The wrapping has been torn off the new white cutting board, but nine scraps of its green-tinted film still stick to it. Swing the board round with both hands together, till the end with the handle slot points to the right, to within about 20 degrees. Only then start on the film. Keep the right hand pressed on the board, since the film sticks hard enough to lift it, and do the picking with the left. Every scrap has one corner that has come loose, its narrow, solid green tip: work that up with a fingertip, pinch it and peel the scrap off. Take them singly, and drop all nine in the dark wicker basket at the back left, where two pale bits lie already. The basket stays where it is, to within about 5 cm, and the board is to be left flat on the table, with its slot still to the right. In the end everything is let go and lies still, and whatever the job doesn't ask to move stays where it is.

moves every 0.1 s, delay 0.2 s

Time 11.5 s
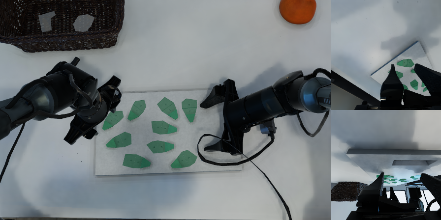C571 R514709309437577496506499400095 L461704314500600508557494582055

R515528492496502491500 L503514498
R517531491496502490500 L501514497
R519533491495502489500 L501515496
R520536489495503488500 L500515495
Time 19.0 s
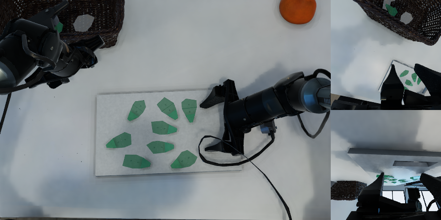C571 R515710309436577496508502400095 L453684332505596526586483548054

R524539488494504485500 L529534433486507501500
R524538488494504486500 L527540437487506501500
R524539488494504486500 L517543456491504501500
R524539488494504486500 L509545474494502501500
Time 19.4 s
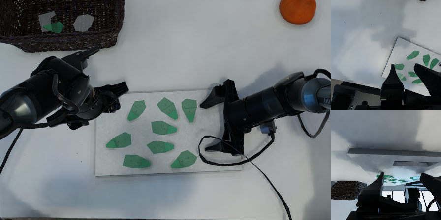C571 R515710309436577496508502400095 L463693311505599513591490541054

R524539488494504485500 L502540487496500501500
R524539488494504485500 L499534491497500501500
R524539488494504486500 L498526492497500502500
R524538489494504486500 L497521492497501502500
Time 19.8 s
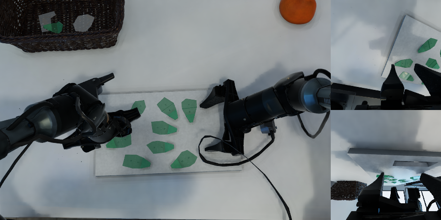C571 R515710309436577496508502400095 L466705304506600508591491540054

R524538488494504486500 L496515491497501502500
R524539488494504486500 L496510491497501502500
R524539488494504485500 L495508490497501502500
R524538488494504485500 L495507490497501502500
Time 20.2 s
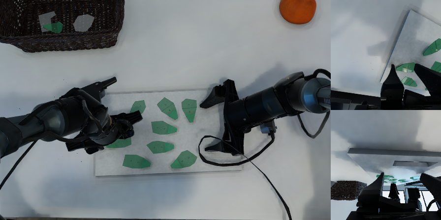C571 R515710309436577496508502400095 L467709304506599508591491540054

R524539488494504486500 L495507490497501502500
R524539489494504486500 L495507490497501503500
R524539488494504485500 L496505492497501502500
R524539488494504486500 L498503495
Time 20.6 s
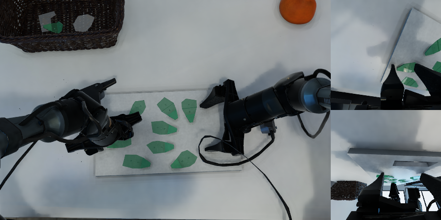C571 R515710309436577496508502400095 L466710304506600508591491540054

R524538488494504486500 L498504495
R524539488494504485500 L502501498498501502477
R524539488494504486500 L506499501498501502477
R524538488494504486500 L507496502499500501479
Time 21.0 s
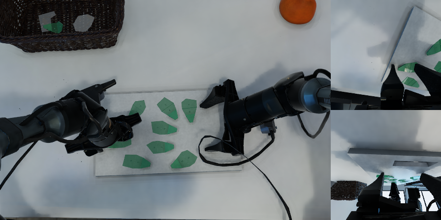C571 R515710309436577496508502400095 L466710303506600507591492540049

R524539488494504485500 L505492502500500500489
R524539488494504486500 L506483502501500499484
R524538488494504486500 L507474503501499498488
R524539488494504485500 L508476504502499498491
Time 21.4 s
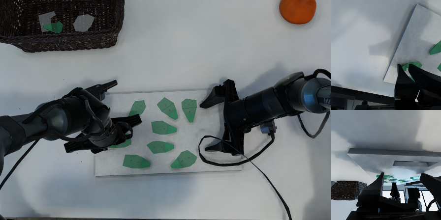C571 R515710309436577496508502400095 L465710302502600504592497539021

R524539488494504486500 L506484504502499498500
R524539488494504486500 L501506500501500499517
R524539488494504485500 L499522499500500500520
R524538488494504486500 L499523498500500500506
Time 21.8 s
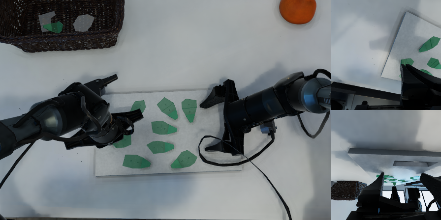C571 R515710309436577496508502400095 L467705303504600506592494540012

R524539488494504486500 L498517498
R524539488494504485500 L499505499500500500476
R524539488494504485500 L499498499499500500477
R524538488494504486500 L499492498498500501491
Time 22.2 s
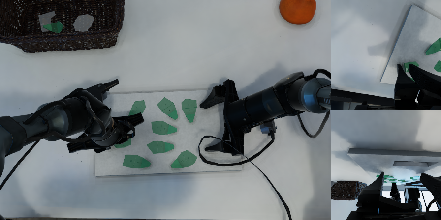C571 R515710309436577496508502400095 L468710304505600507591492540017

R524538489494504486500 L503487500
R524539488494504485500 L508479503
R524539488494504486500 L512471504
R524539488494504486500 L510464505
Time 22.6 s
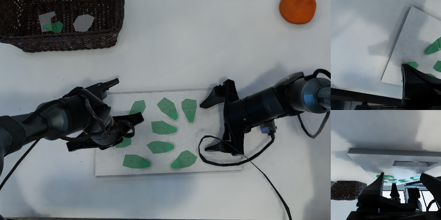C571 R515710309436577496508502400095 L467709304504600506592494539001

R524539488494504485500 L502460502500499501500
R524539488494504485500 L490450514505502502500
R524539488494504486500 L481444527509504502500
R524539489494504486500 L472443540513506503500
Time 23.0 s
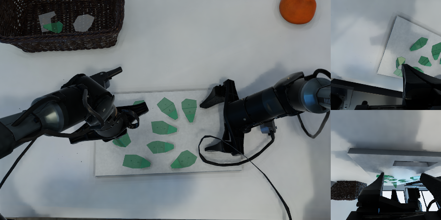C571 R515710309436577496508502400095 L470698306505600506591492540000

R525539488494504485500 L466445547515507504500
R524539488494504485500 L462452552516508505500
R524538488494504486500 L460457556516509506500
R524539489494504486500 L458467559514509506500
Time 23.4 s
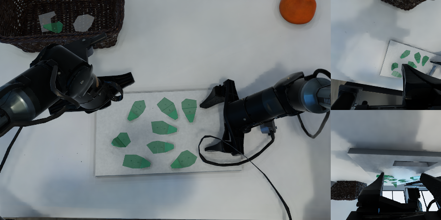C571 R515710309436577496508502400095 L464682319505598519593488534000

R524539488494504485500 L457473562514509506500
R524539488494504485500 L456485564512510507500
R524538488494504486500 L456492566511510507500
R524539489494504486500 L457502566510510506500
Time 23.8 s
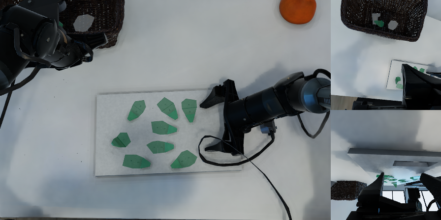C571 R515710309436577496508502400095 L451671338504594534596487524000

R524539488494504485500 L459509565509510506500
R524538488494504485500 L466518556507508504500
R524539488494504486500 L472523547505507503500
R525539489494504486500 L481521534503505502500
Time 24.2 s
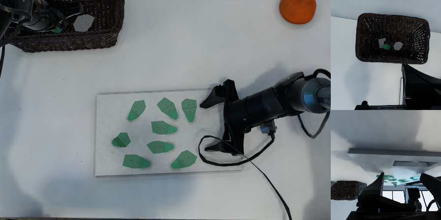C571 R515710309436577496508502400095 L438674359502591542599492512000

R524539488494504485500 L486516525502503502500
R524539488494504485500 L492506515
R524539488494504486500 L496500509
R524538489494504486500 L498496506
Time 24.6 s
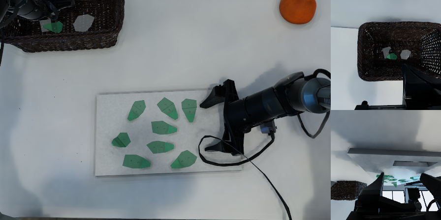C571 R515710309436577496508502400095 L432682369502590543600494507000

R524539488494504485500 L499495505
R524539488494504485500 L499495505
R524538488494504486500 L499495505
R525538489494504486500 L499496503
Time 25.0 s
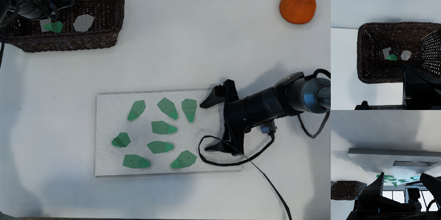C571 R515710309436577496508502400095 L432683370502590543600494507000

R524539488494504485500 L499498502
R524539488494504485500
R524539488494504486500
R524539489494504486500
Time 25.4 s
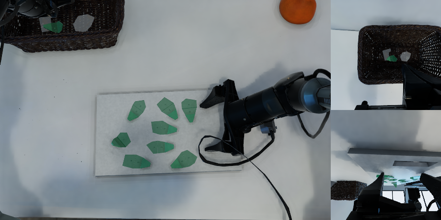C571 R515710309436577496508502400095 L432682371502589545600494507000

R524539488494504485500
R524538488494504485500 L505500491499499499540
R524539488494504486500 L511500481498497498540
R525539489494504486500 L522499460495492495540
R524538488494504485500 L533497443492488494522
R524539488494504485500 L539497433491486493508
R524539488494504486500 L539500428489485494500
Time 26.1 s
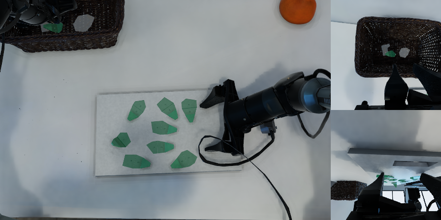C571 R515710309436577496508502400095 L435682364503591542599491512049

R525539489494504486500 L537507427488485494500
R524539488494504485500 L536512427487485495500
R524539488494504485500 L535518428486485496500
R524538488494504486500 L534522428486485496500
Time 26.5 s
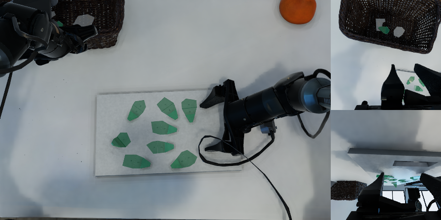C571 R515710309436577496508502400095 L448682343504594533595486529054

R524538489494504486500 L533524429486485497500
R524539488494504485500 L532524428486484498500
R524539488494504485500 L531530432486485498500
R524539488494504486500 L529536436487485498500
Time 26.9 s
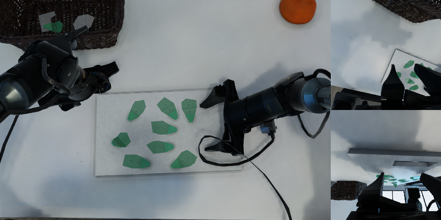C571 R515710309436577496508502400095 L459689321503598520588488546054

R524538489494504486500 L519540456491489499500
R524539488494504485500 L509543474494493500500
R524539488494504485500 L502538487497497500500
R524538488494504486500 L499532491
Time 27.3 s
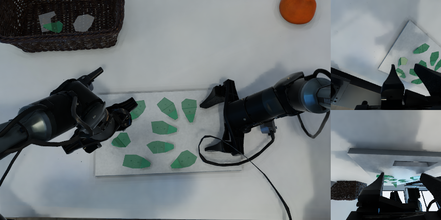C571 R515710309436577496508502400095 L467699304503600509581492559054

R525539489494504486500 L499524492
R524539489494504485500 L498519492
R524539488494504485500 L497513492
R524538488494504486500 L496508491498500502500
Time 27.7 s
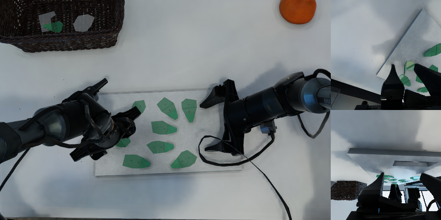C571 R515710309436577496508502400095 L468709303504600509580491560054

R524538489494504486500 L496505491497500502500
R524539488494504485500 L496505491497500502500
R524539488494504485500 L496505490497500502500
R524539488494504486500 L496504491497500502500
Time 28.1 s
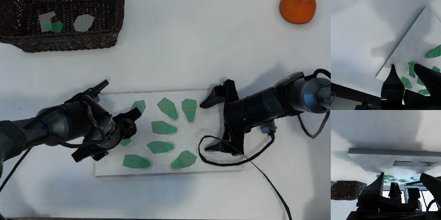C571 R515710309436577496508502400095 L468710303505599509580491560054

R524539489494504486500 L496504491498500502500
R524539488494504485500 L496504492
R524539488494504485500 L497503492
R524539488494504486500 L496503492
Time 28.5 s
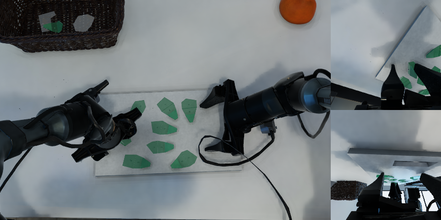C571 R515710309436577496508502400095 L468710303504599509580491560054

R524538489494504486500 L496504492
R524539488494504485500 L501500498498500501485
R524539488494504485500 L506495505498500501485
R524539488494504486500 L506496504498500501474
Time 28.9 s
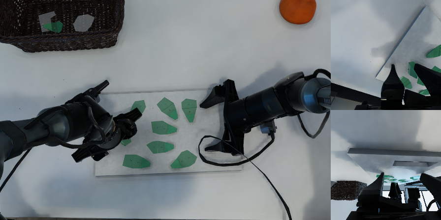C571 R515710309436577496508502400095 L468710303504599509580491559050

R525539489494504486500 L504497504498500501481
R524539488494504485500 L503497503499500500479
R524538488494504485500 L502498502499500500486
R524539488494504486500 L501498501500500500495
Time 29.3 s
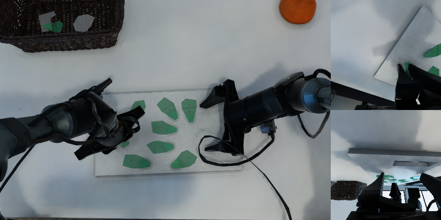C571 R515710309436577496508502400095 L469710304503600508580492560017

R524539489494504486500 L501499502
R524539488494504485500 L502499502
R524539488494504485500 L502499502
R524538488494504486500 L501499502500500500493
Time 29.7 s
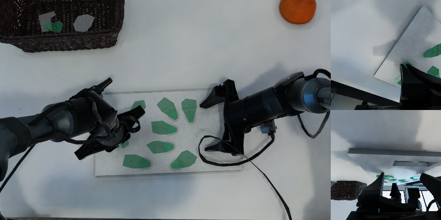C571 R515710309436577496508502400095 L469710304503600507580493560008

R524538489494504486500 L501499501500500500493
R524539489494504485500
R524539488494504485500
R524539488494504486500
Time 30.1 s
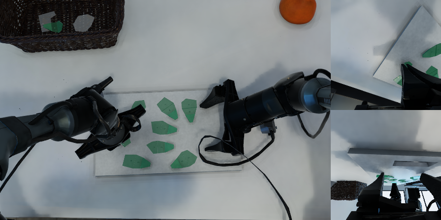C571 R515710309436577496508502400095 L470709304503600507580493560005

R525538489494504486500
R524539488494504485500 L502495501
R524539488494504485500 L503490502
R524538488494504486500 L506482505
R524539489494504486500 L509475507
R524539488494504485500 L507466507
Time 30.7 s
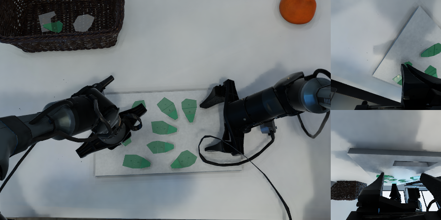C571 R515710309436577496508502400095 L470708305503600507580494560005

R524539488494504485500 L502461505
R524538488494504486500 L490452515505502501497
R525539489494504486500 L480445527509505501497
R524539488494504485500 L470443540514507502497
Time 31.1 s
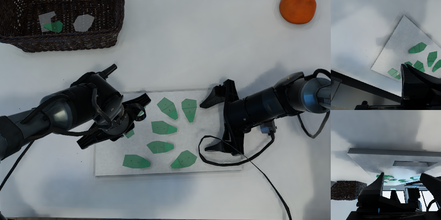C571 R515710309436577496508502400095 L473698307503600507580493559005

R524538488494504485500 L463445547516509504497
R524538488494504486500 L459452552516510505497
R524539489494504486500 L457457555516511505497
R524539488494504485500 L455466559515512506497
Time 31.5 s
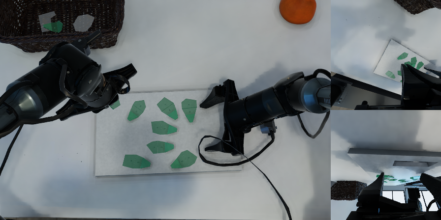C571 R515710309436577496508502400095 L466682320503598520584487552004

R524539488494504485500 L453473561514512506497
R524539488494504486500 L453483564513513507497
R524539489494504486500 L453492565512513507497
R524539489494504485500 L455502565511513506497
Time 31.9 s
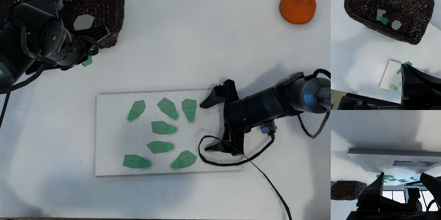C571 R515710309436577496508502400095 L452671339502594533590484540004

R524538488494504485500 L456509564510512506497
R524538488494504486500 L462517555508510505497
R524539489494504486500 L468522547506509504497
R524539489494504485500 L477520534504506502497
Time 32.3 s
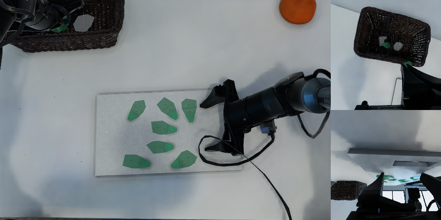C571 R515710309436577496508502400095 L439674360501591542596487525004

R524539488494504485500 L484515525503504502497
R524538488494504486500 L490505515503502501497
R524539489494504486500 L494498509504501500497
R524539488494504485500 L496494506504500500497
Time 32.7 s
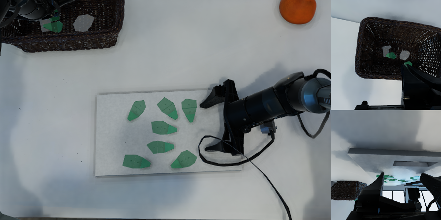C571 R515710309436577496508502400095 L432683370502591542598489518004

R524538488494504485500 L497494506504500500497
R524538488494504486500 L496495504
R525539489494504486500 L496495504
R524539488494504485500 L497495503
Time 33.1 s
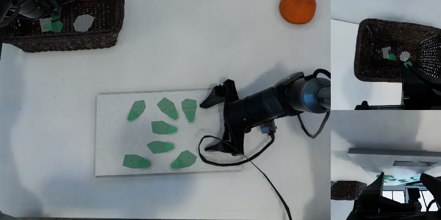C571 R515710309436577496508502400095 L432683371503590543598489517004

R524538488494504485500 L498496501
R524539488494504486500 L499497500
R524539489494504486500 L499497500
R524539488494504485500 L500498500
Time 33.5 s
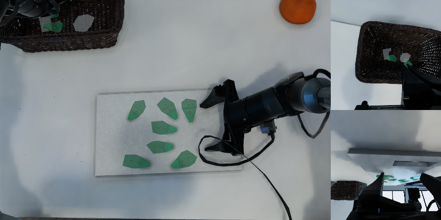C571 R515710309436577496508502400095 L432683372502589545598489517004

R524538488494504485500
R524539488494504486500
R524539489494504486500
R524539488494504485500
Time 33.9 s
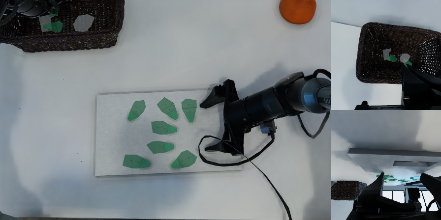C571 R515710309436577496508502400095 L431682372502589546598489517004

R524538488494504485500
R524539488494504486500 L506500490498501501540
R524539489494504486500 L512500482497502501540
R525539488494504485500 L526500462494505503539
R524539488494504485500 L538500446492508505519
R524539488494504486500 L544501436490509506506
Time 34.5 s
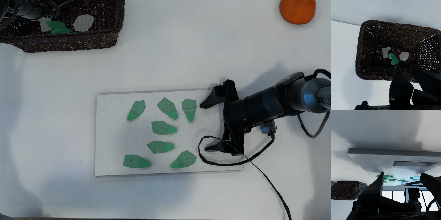C571 R515710309436577496508502400095 L433681368503589545598489516042

R524538489494504486500 L544501433490509506500
R524539488494504485500 L543505433489509506500
R524539488494504485500 L542508433489509506500
R524538488494504486500 L541514433488509507500
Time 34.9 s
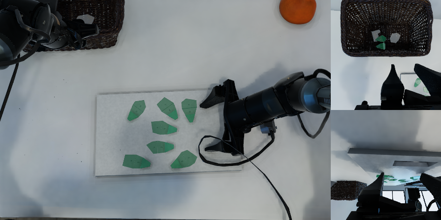C571 R515710309436577496508502400095 L448680348503593537600495506054

R524539489494504486500 L540518433487509507500
R524539488494504485500 L538521434487508506500
R524538488494504485500 L538522434487508506500
R524539488494504486500 L538522435487508506500
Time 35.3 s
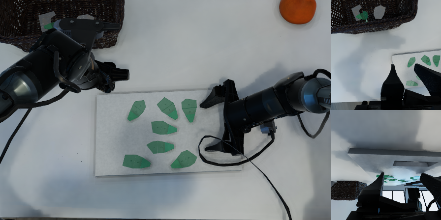C571 R515710309436577496508502400095 L462684325501597525600500495054

R524539489494504486500 L538522434487508505500
R525539488494504485500 L536530436487508505500
R524538488494504485500 L534539438486507505500
R524539488494504486500 L521545456490505505500
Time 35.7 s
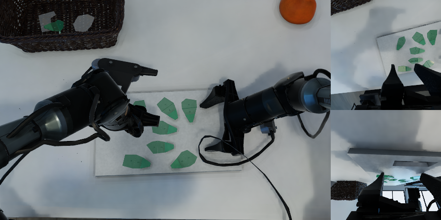C571 R515710309436577496508502400095 L476690305500599515599503483054

R524539489494504486500 L511546474494502504500
R524539488494504485500 L503540489497500503500
R524539488494504485500 L500534495
R524538488494504486500 L498526497
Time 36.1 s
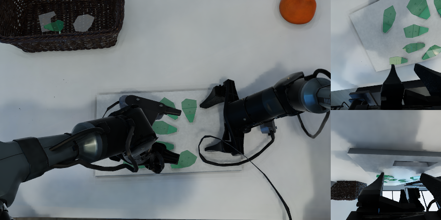C571 R515710309436577496508502400095 L483702291497600505597504477054

R525539489494504486500 L497521497
R524539488494504485500 L496515497
R524538488494504485500 L495510497
R524538488494504486500 L495507497499501503500
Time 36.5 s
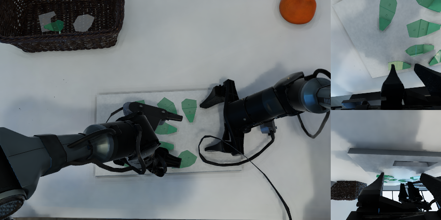C571 R515710309436577496508502400095 L484709291497600505598503478054

R524539489494504486500 L495506497499501503500
R524539488494504485500 L495506497499501503500
R524538488494504485500 L495506497499501503500
R524539488494504486500 L495505497
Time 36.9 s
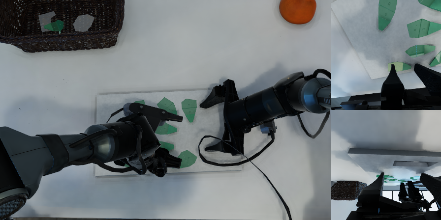C571 R515710309436577496508502400095 L484710291498600505598503478054

R524539489494504486500 L496504498
R524538488494504485500 L497503498
R524539488494504485500 L496502500499500502478
R524539488494504486500 L495500502499500502478
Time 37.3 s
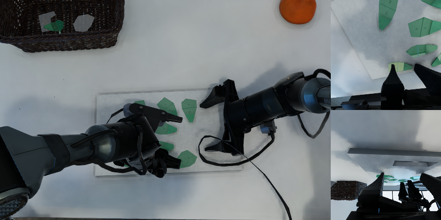C571 R515710309436577496508502400095 L483710291497600505597504478054

R525539489494504486500 L495496502499500502479
R525539488494504485500 L495493501499500502488
R524538488494504485500 L494484501499500502484
R524539488494504485500 L493475501499500503488
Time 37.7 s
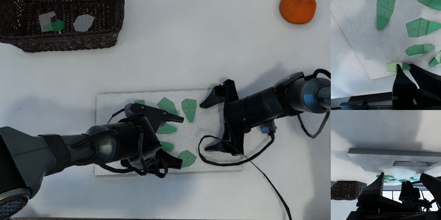C571 R515710309436577496507502400095 L484710291498600505597503478026

R525539488494504485500 L492479500499500503490
R525539488494504485500 L495487501499500503495
R525539488494504485500 L501505502500500501518
R525538488494504485500 L503520503501501500521
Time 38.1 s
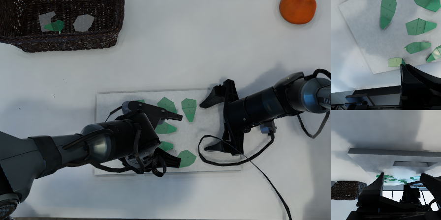C571 R514710309436577496507502400095 L483706290495600504597505478007

R525539488494504485500 L504520504501501499506
R525539488494504485500 L502515503
R525539488494504485500 L500503502500500499476
R525539488494504485500 L499498502500500500478
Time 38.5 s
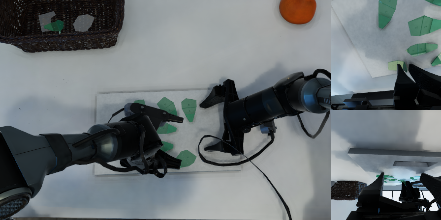C571 R514710309436577496507502400095 L483710291495600504597506477024

R525539488494504485500 L502492501501500498492
R525538488494504485500 L497488501
R525539488494504485500 L492480502
R525539488494504485500 L488472504
